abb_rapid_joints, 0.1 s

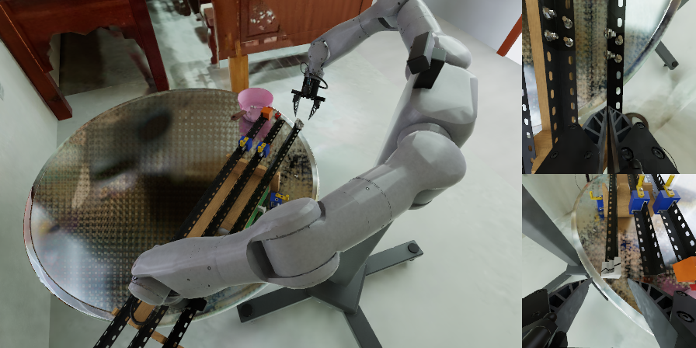R joints 18 -29 -65 -79 53 -21 51, 368 -300 124, 0 57 -82, 100 -1 0, 55. L joints -11 -31 61 -55 -32 -18 -55, 389 527 103, -1 -6 -100, -100 -2 1, 2. Camera 120 640 940, 26 -56 -78, -91 -42 0
T_ROB_R: MoveAbsJ [18.3,-29.0,-64.7,-79.0,52.8,-21.3,50.7], vmax, fine, tool0;
T_ROB_R: g_MoveTo 55.1;
T_ROB_L: MoveAbsJ [-11.3,-31.3,60.8,-54.6,-31.8,-18.1,-54.9], vmax, fine, tool0;
T_ROB_L: g_MoveTo 2.0;

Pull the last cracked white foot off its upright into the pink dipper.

T_ROB_R: MoveAbsJ [15.9,-30.6,-64.1,-78.8,53.1,-21.7,48.5], vmax, fine, tool0;
T_ROB_R: g_MoveTo 55.4;
T_ROB_L: g_MoveTo 0.0;
